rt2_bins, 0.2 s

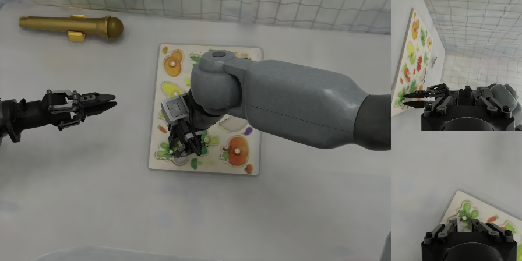R 396 43 20, -16 26 -95, 85 53 0, 24. L 435 163 178, 31 -95 -4, 14 0 99, 25. Camera 105 -37 1086, 31 4 -95, 12 -99 0

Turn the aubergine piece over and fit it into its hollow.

0 133 119 143 128 128 128 187 128 128 128 128 128 128 186
